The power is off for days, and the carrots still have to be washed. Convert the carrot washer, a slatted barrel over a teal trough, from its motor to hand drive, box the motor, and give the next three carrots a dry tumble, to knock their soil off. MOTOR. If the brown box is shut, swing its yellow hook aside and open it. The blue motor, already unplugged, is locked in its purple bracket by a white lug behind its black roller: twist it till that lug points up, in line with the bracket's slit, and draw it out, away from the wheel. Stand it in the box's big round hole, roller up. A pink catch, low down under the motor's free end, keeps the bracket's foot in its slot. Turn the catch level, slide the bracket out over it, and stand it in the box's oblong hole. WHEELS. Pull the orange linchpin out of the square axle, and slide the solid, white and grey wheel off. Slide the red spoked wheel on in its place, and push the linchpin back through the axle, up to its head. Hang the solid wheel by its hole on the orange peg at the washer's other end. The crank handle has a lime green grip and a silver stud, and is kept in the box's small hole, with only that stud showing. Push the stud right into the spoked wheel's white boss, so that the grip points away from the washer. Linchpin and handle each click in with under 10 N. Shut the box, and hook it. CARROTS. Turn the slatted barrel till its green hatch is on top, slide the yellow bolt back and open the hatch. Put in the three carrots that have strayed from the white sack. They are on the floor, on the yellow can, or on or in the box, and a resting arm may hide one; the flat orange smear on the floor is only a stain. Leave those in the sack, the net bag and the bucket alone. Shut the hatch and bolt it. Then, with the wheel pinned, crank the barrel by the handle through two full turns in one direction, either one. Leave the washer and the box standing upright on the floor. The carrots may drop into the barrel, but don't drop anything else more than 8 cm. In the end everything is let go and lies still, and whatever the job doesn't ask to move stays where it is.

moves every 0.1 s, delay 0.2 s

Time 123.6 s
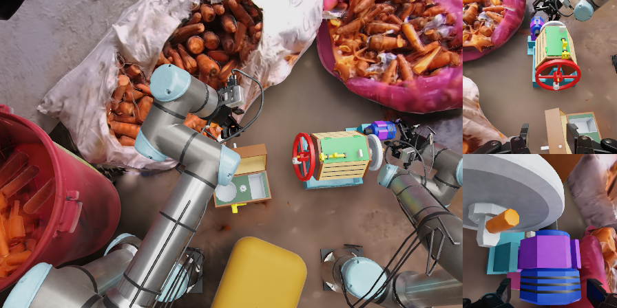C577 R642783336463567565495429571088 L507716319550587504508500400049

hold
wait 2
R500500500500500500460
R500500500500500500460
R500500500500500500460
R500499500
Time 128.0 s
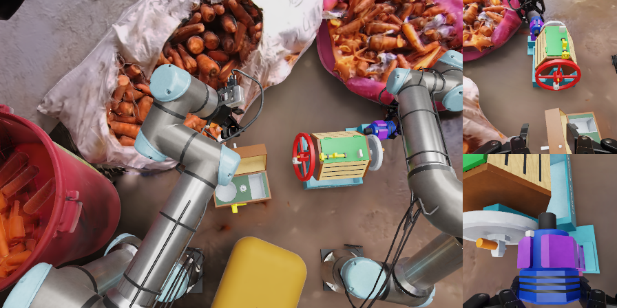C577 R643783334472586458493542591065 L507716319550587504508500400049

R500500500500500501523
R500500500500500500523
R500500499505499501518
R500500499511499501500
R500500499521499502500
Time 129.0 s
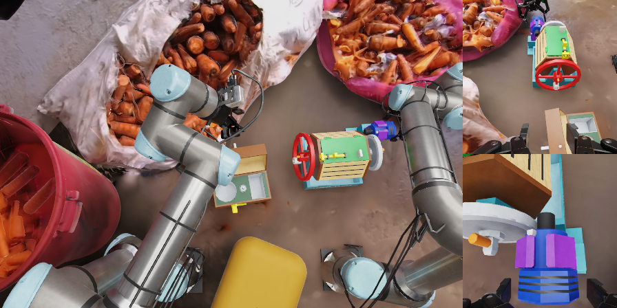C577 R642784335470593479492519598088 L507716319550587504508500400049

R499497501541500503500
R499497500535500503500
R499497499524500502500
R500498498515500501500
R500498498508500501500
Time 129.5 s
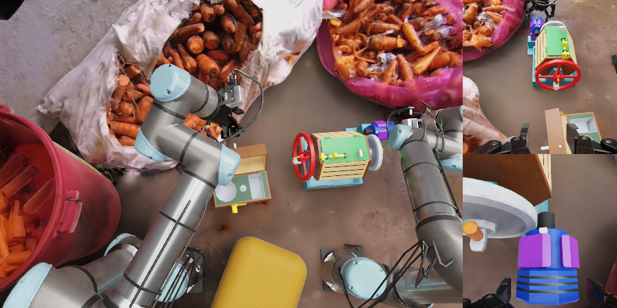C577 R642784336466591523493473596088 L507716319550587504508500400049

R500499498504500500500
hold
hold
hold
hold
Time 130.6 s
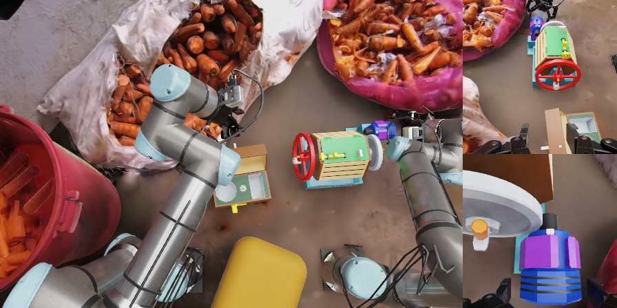C577 R642783335466589530493466594088 L507716319550587504508500400049

hold
R500500500500500500460
R500500501500500500460
R500500500498500500460
R500500500497500500460
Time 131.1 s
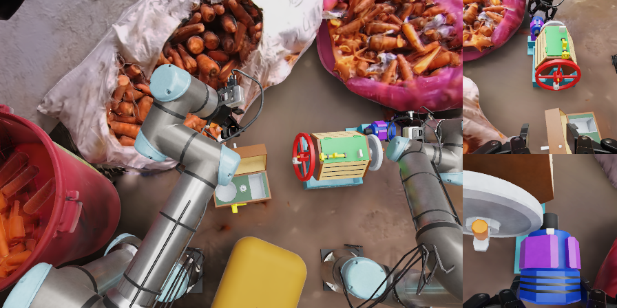C577 R642784335466589530493466594065 L507716319550587504508500400049

R500500500494500500490
R500500499491500499490
R500500499487500499490
R500500498484500499490
R500500498482500499490
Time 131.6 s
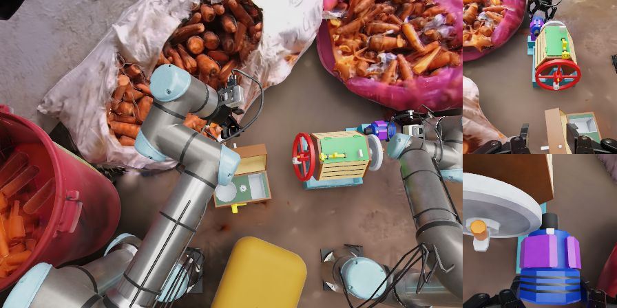C577 R642784335466591526493470595065 L507716319550587504508500400049

R500500498481500498490
R500500499482500498490
R500500499483500498490
R500500499486500499490
R500500499488500499490
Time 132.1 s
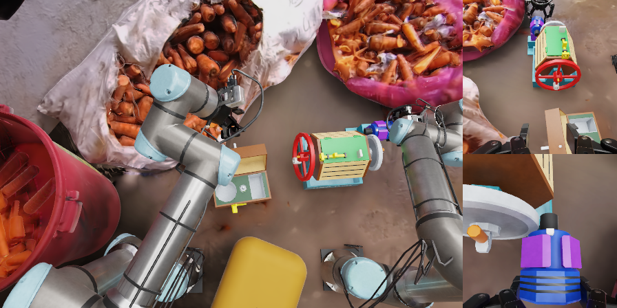C577 R642784335468594509492488599065 L507716319550587504508500400049

R500500499492500500490
R500500500495500500490
hold
hold
hold
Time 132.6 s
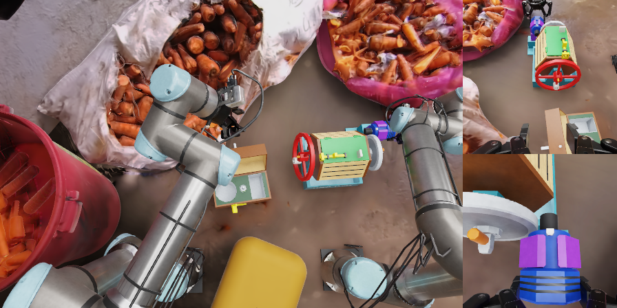C577 R643784334468595498492500600065 L507716319550587504508500400049

hold
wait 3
R500501500498500500490
R500501499496500499490
R502501499496500500490
R503501500497500500490
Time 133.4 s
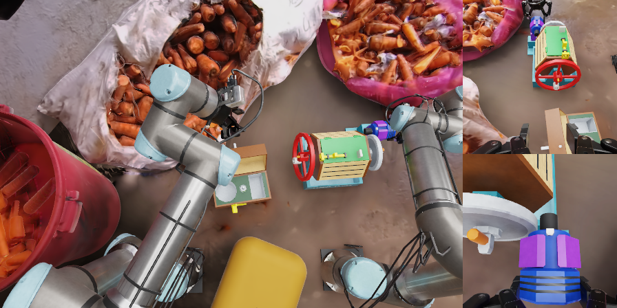C577 R642783335468595497492501600065 L507716319550587504508500400049

R506501500
R510500500
R512500500
R514500501
R512500501
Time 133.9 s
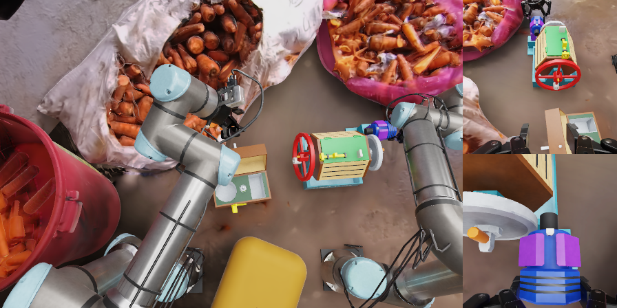C577 R643784335468595494492504600066 L507716319550587504508500400049

R511500501
R508500500
R505500500
R503500500
R502500500
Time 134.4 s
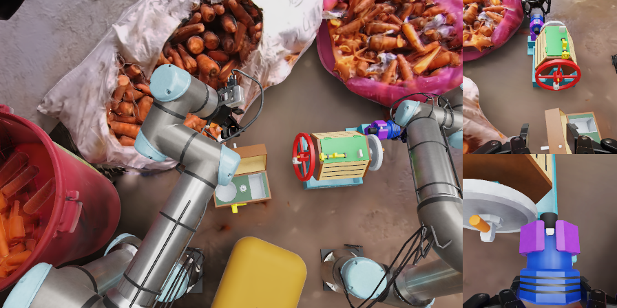C577 R647784335468595494492504600066 L507716319550587504508500400049

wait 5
R505500500 L514498508
R510499500 L528496516
R518499501500499500490 L552492530
R525499501 L571489540
R531498502 L586487545
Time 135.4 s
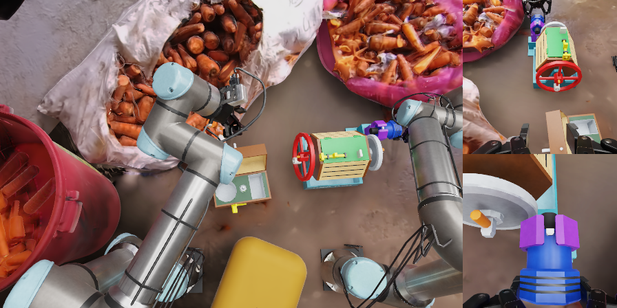C577 R648784335468595494492504600066 L510716321550587504508500400049

R534498502501499500490 L595487546
R535493503 L602489537
R535489503502499500490 L606492527
R527473502 L608495510
R519458501 L608499495
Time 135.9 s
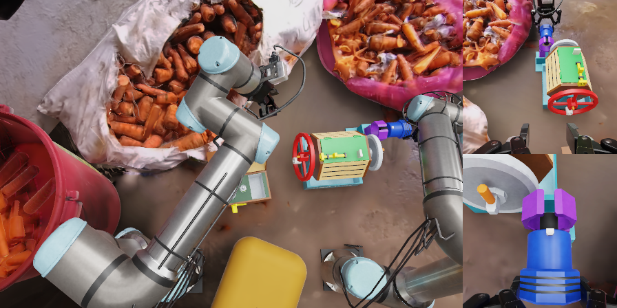C577 R657783336468595494491503600066 L535712333550587504508500400049

R505444500502500501490 L605502479
R493433498502500503490 L602505467
R463434494501500508490 L593506462
R437439490500500512490 L584506461
R414444487500500516490 L569505466
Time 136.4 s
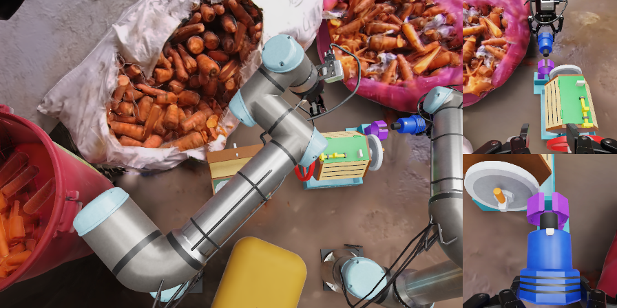C577 R661769336467594496491501600066 L569712331550587504508500400049

R401449485499500519490 L556504471
R395451482499500520490 L538503480
R394451480498500521490 L524502487
R406450477498500520490 L514501493
R418450474498500519490 L507501497
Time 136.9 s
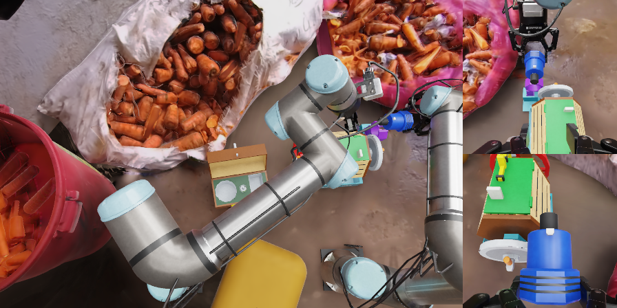C577 R638754332453588496491500600065 L586714322550587504508500400049

R441454473499500515490 L503500499
R459458473499500512490
R476470480499500508490
R486481486499500505490 L498500501
R492489492500500503490 L498500501
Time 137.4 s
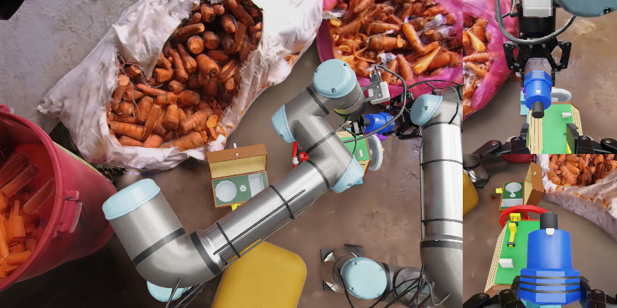C577 R616740325438578494491500600065 L589714321550587504508500400049

R496494495 L498500501
R497497497 L498500501
R498498498
R499499499
hold
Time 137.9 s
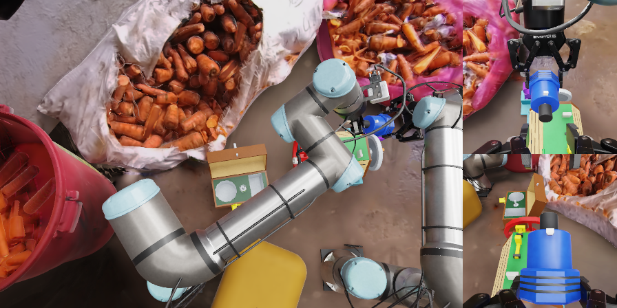C577 R614736323436576494491500600065 L589714321550587504508500400049

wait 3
L506508500
L512517500500500501500
L521530500
L528542500500500503500
L527541501
L523537501
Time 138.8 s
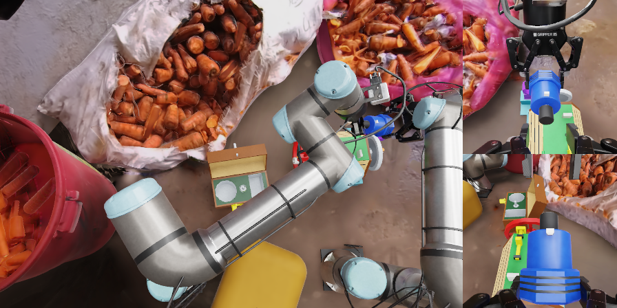C577 R613736323435576494491500600065 L591717321550587504508500400049

L517528501
L513521501
L508514501
L506509501
L503506500
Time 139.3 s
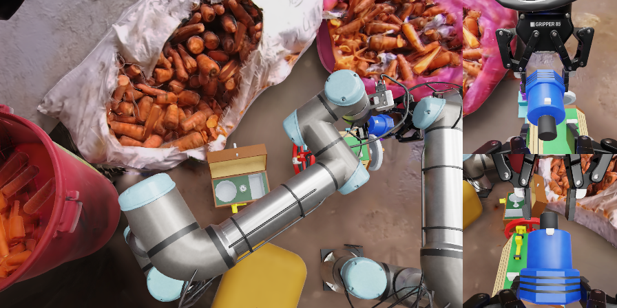C577 R613736323435576494491500600065 L597726321548588504508500400049

L502504500
L502503500
L502503500
L501502500
L501502500
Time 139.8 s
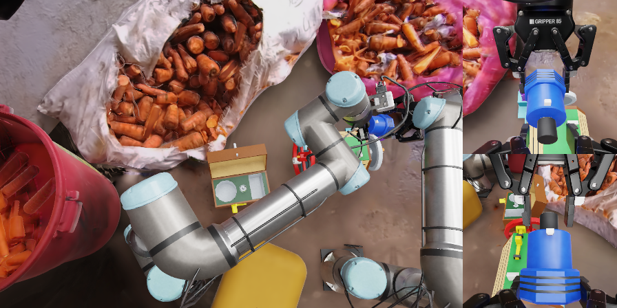C577 R613736323435576494491500600065 L598728321548588504508500400049

hold
hold
hold
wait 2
L500499500500500500460
L500500500500500500460
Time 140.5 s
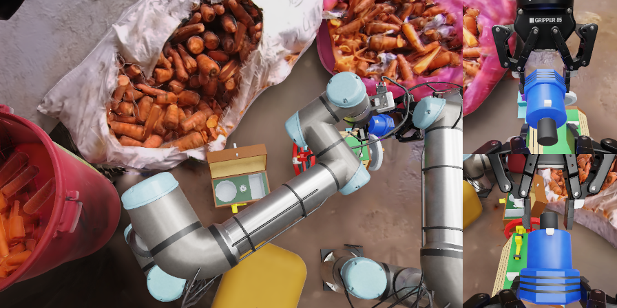C577 R613736323435576494491500600065 L598729321548588504508500400049

L500499500500500500460
hold
L500499500500500500464
L500499500500500500475
L500499500500500500475
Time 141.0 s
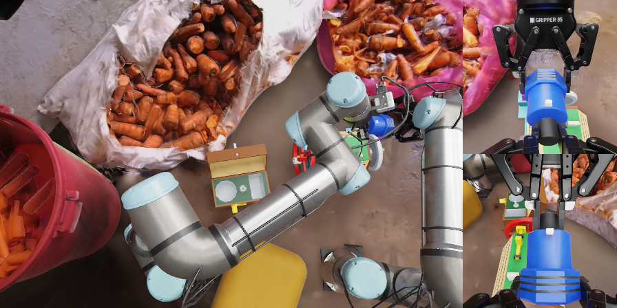C577 R613736323435576494491500600066 L598729321548588504508500400025

L500499500500500499475
R500501500500500500523
R499501500500500500523
R500501500500500500523
R499500500500500500523
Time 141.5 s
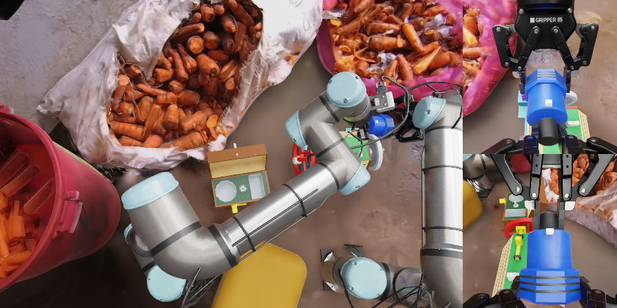C577 R613736323435576494491500600066 L598729321548588504508500400025

R505494500499500500519
R511487500
R521476501
R529467502
R536461503 L489495499
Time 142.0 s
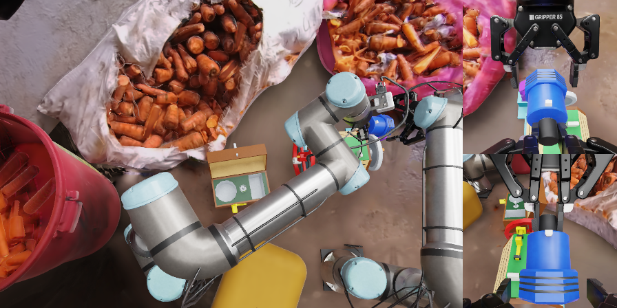C577 R614734323435576494491500600088 L598729321548588504508500400025

R540457504 L479491499
R546485511501500496500 L455491491499500506490
R551515519501500492500 L434492483498500512490
R550549524501500488500 L415498472497499521490
R548574528501501485500 L402504464496499528490
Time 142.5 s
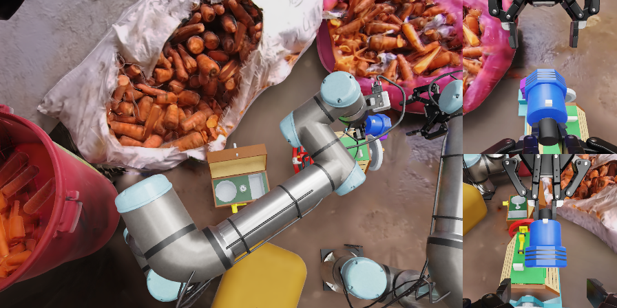C577 R625725324436577494491500600088 L593727320547588504508500400025

R543589528501501484500 L394510459496498532490
R538599525501501484500 L391515455496498535490
R534603523501501484500 L390520454496499537490
R531605521501501484500 L390524454495498537490
R527599518501500485500 L392529454495499537490
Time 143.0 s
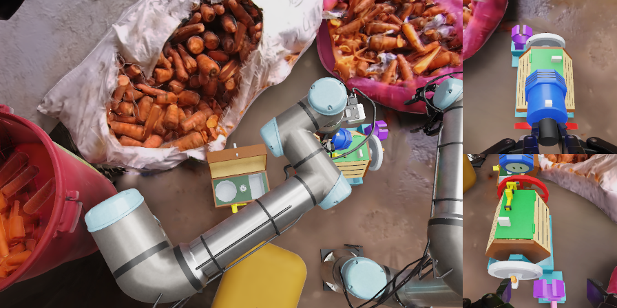C577 R638745332448585496492500600088 L565728310522598501510499401025

R524592516500500486500 L394532455496499537490
R519576513500500488500 L397537456496499537490
R516563510500500490500 L399540458496499537490
R510543507500500493500 L402544459496498536490
R507527504500500496500 L403546459497498536490
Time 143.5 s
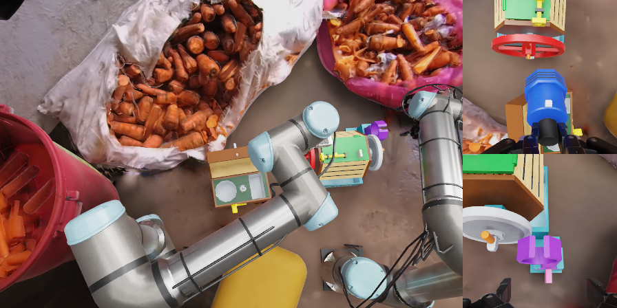C577 R646774338461592497492500600088 L533737296483599496513498401025

R503515502 L408548461497499535490
R502508500 L412550463497499533490
R501505500 L432550471498499526490
R500503499 L450550479498500519490
R500502499 L469544487499500512490
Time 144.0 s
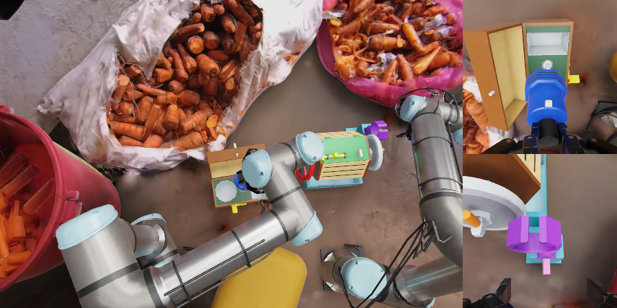C577 R648782339465594497492500600088 L504751284450586492515499401025

L482538493499500507490
L491527497500500504490
L495518499
L498510499
L499505500
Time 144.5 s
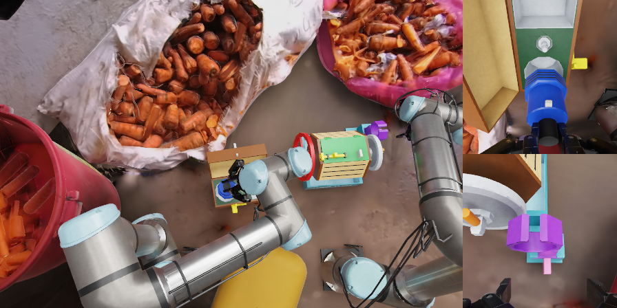C577 R649782339465594497492500600088 L495763280439579490516500401025

L499503500
hold
hold
hold
hold
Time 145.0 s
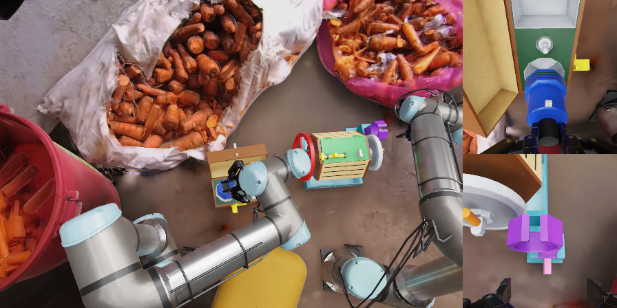C577 R648782339465594497492500600088 L494765280439579491516501401025

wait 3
R500500501500500500460 L500507500
R500500501500500500460 L500514500
R500500501500500500460 L500530500
L500544500
R497510500500501500463 L500555500
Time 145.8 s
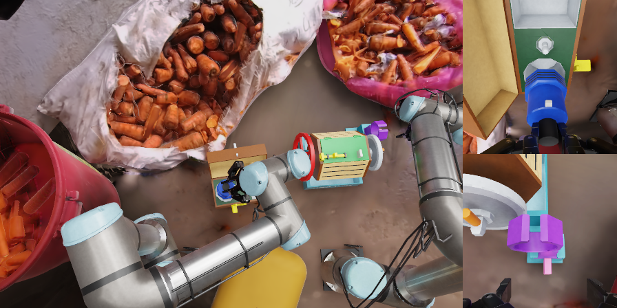C577 R648782339465594497492500600080 L494767280438578491516501401025

R493521500500501500479 L500562500
R488536499500501500488 L499555500
R483549498500501500488 L499546500
R483549497 L499533500
R485545496 L500523500
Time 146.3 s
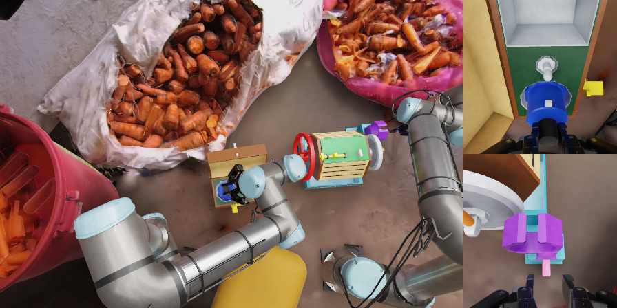C577 R647786340466594498493500600036 L494782280438578491516501401025

R489532493 L500514500
R493521490 L500509500
R497512488 L500505500
R499506488 L500503501
R500504485
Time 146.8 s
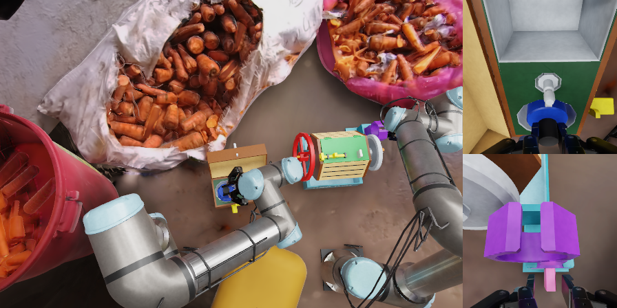C577 R643797338466594498493500600036 L494789280438578491516501401025

R501502483
R501505481
R502507480
R502510481
R502513482
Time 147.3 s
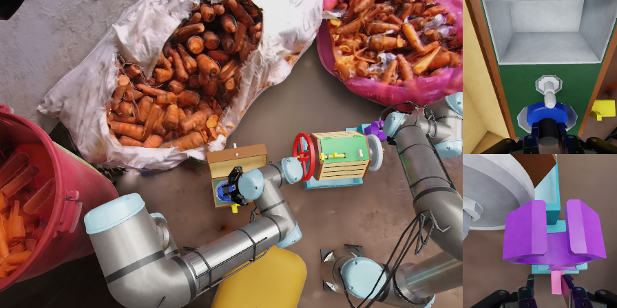C577 R643799334465594498493500600036 L494790280438578491516501401025

R502514486
R501513489
R501510492
R501507494
R501505496
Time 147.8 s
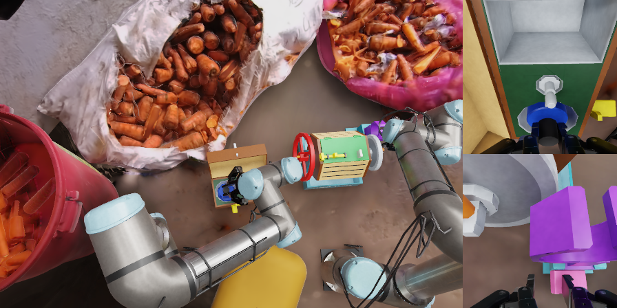C577 R643802330465594498493500600036 L494790280439578491516500401025

R501504497
R501503498
R500502498
hold
hold
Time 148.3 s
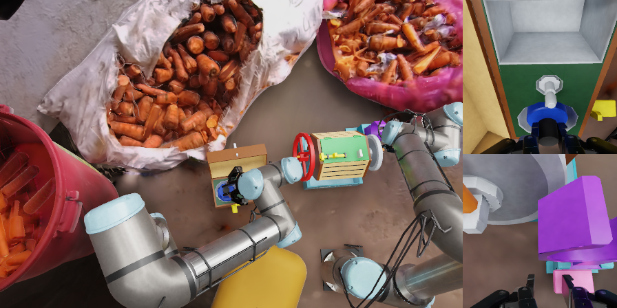C577 R643803329465594498493500600036 L494790280439578491516500401025

hold
hold
R503491501 L500500500499500500523
R506482501 L500500499499500500523
R511468501 L500500500499500500523
R515455504 L501500500500500500523
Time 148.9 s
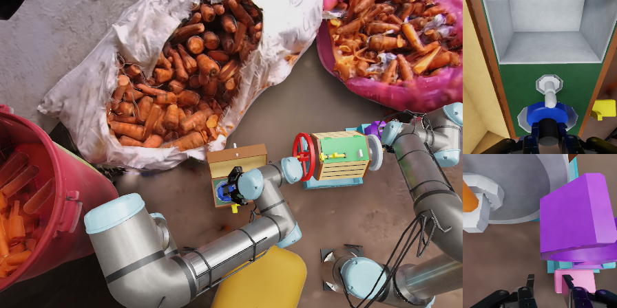C577 R644804328465594497493500600036 L494790280438578491515500401025

R517443506500502499500 L506492501500500500520
R518435509499505499500 L512485502
R510424523496520495500 L522473503
R501415537493535492500 L531463504500500499500
R492408550489549489500 L550460510501501488500
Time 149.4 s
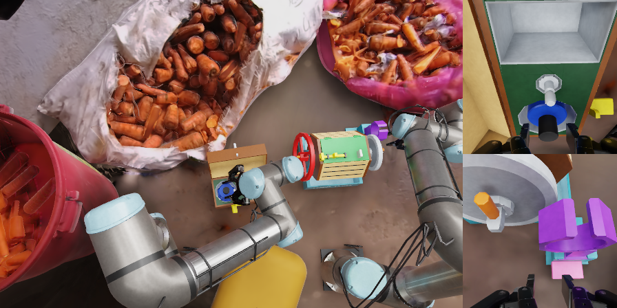C577 R648791329466594497495501600036 L495788280438578490515500401048

R485404558487559486500 L566460515503502477500
R480408557487566485500 L581465520504503465500
R476414554486570484500 L591468524505503456500
R472440534488573484500 L595471527506503451500
R469464515489575484500 L597472529506503448500
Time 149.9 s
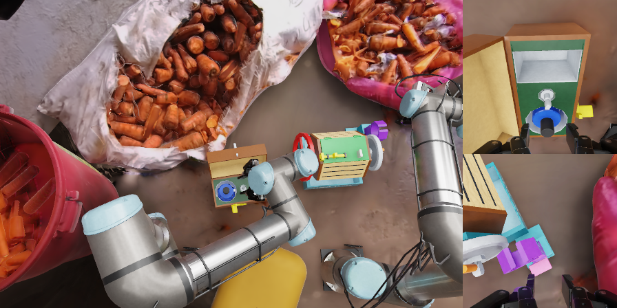C577 R646765343477597500544510589036 L511778284452587492514499401048

R469494493492570485500 L594472533506503447500
R470517476495564486500 L590473535506504446500
R475528469497553488500 L574475541506503450500
R479531468498542491500 L558478546506503453500
R486523477499528494500 L538482546506503461500
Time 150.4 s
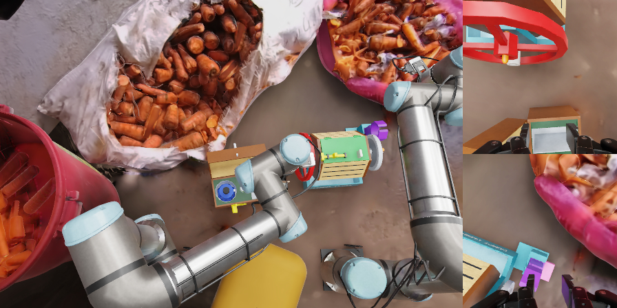C577 R638757347493600500593506537036 L540770293503600498511498401048

R491514485500517496500 L523487543505502469500
R495507492500509498500 L511491532504501479500
R497502496501504499500 L505495521503501487500
R498500499 L502498511501500493500
R498498500 L500499505501500497500
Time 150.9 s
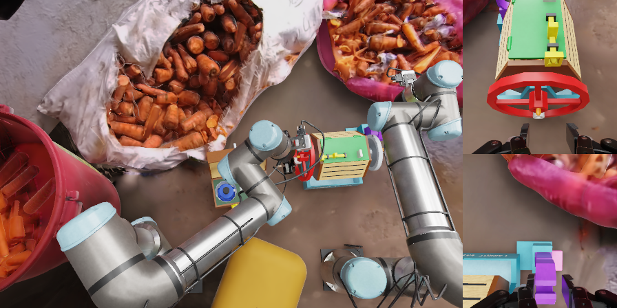C577 R634764340500600499600500508036 L552765306541591503508500400048

R499498501 L500500502
R499498501
hold
hold
hold
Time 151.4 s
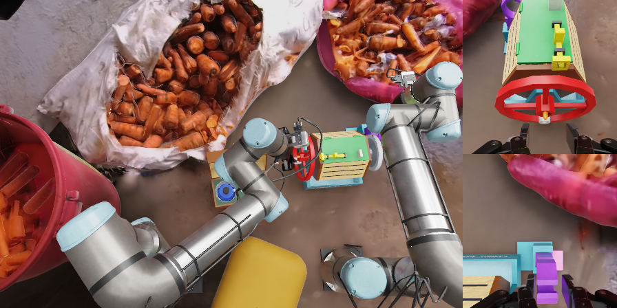C577 R634764340500600500600500507036 L552764308545589504508501400048

hold
R500510500499500500515 L504510500
R501520500499500500515 L509518500
R501536500499500500515 L517532501
R501551499499500500515 L522543501
R501549498 L522542501
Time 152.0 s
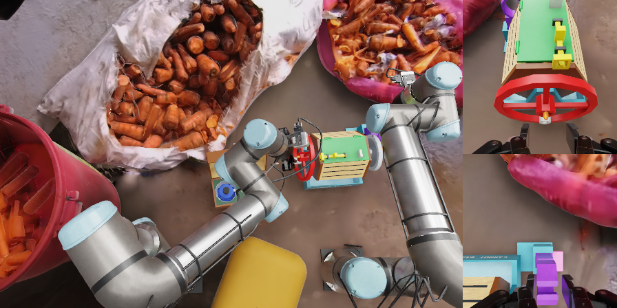C577 R634765340500600500600500507042 L553767308544590504508501400048

R501544498 L519538501
R501534498 L515529501
R501525498 L511521500
R501517499 L507513500
R501511499 L504508500
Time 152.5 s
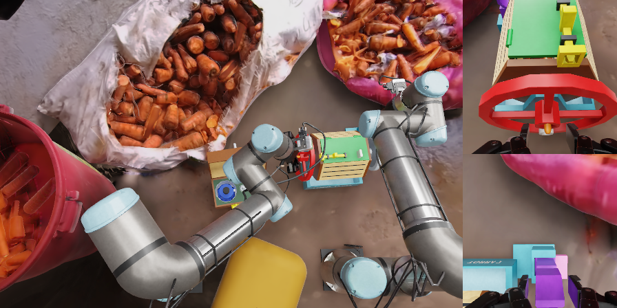C577 R634778340500600500600500507051 L558778308544590504508501400048

R501507499 L502504500
R501504499 L501502500
R501503498
R500502498
hold
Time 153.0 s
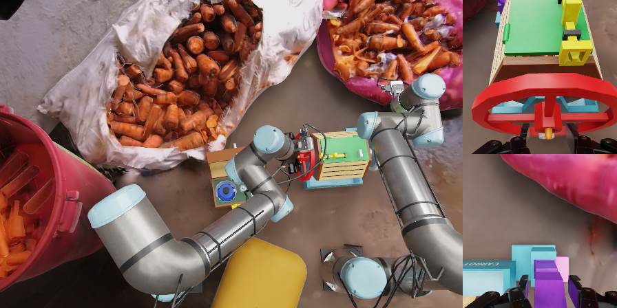C577 R634781340500600500600500507051 L559780309544590504508501400048

hold
hold
hold
hold
R500499501500500500460 L501500500499500499460
R500500501500500500460 L501500500499500499460
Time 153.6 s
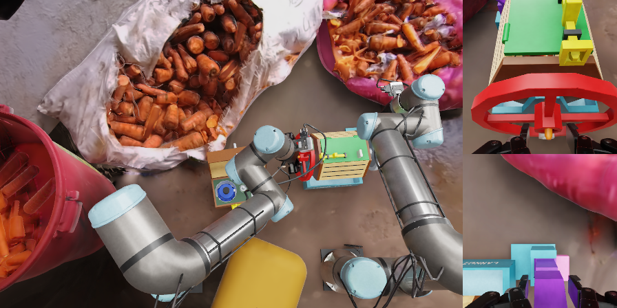C577 R634781339500600499600500507051 L560781308544590504508501400048

R500499501500499500460 L500500500499500499460
hold
R500499501500499500465 L500499501500500500464
R500500501500500500468 L500499500500500500468
R505500501500500500468 L496499500500500500468
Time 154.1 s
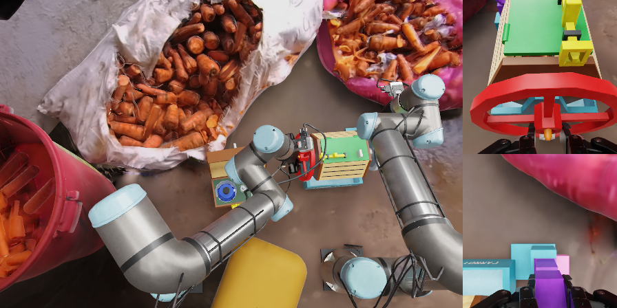C577 R634781339500600499600500507033 L560781308545589503508500400033

R510500502501500500468 L492498500500500500468
R519500502 L485497499
R526500502 L479495498
R531499503 L475495497
R535499503 L473494497
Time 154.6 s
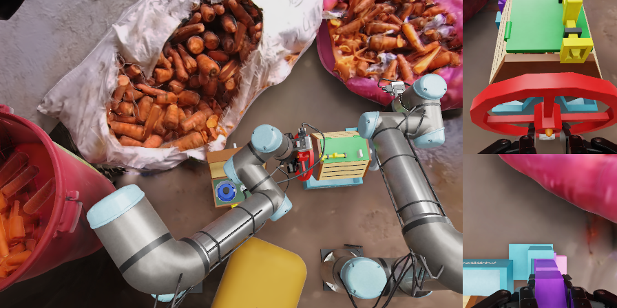C577 R636781340500600499600500508033 L558780308545589503508499400033

R536498503 L474494497
R537496503 L475495497
R529478502 L479496498
R521461500 L483497498
R513437500 L488488505
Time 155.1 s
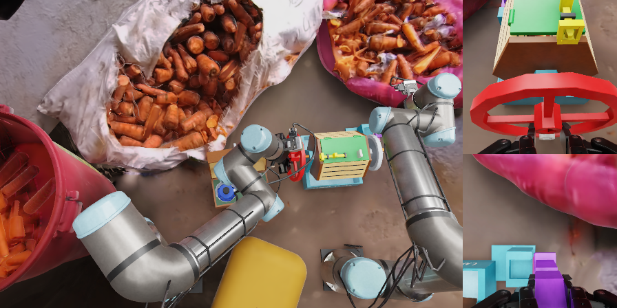C577 R646781341500600500600500508033 L551779308545589503508499400033

R508417499 L491479512
R505401499 L493463523
R503391498 L494448533
R496385496500499500490 L485432539501501499490
R490383493 L476419541501501498490
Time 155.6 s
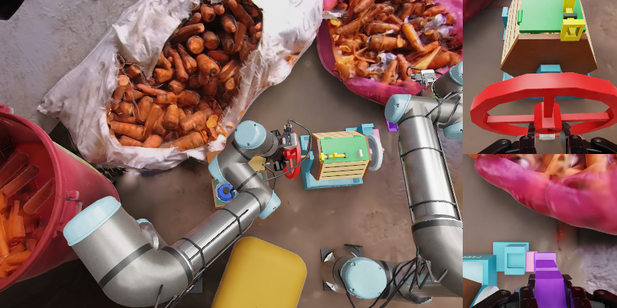C577 R650762342500600500600500508033 L547774310545589503508499400033

R471391485 L466409541501500497490
R453400478500498500490 L458403540501500496490
R432420470 L450401538501500495490
R416438463 L443401536501500495490
R404458459 L430409532501500495490
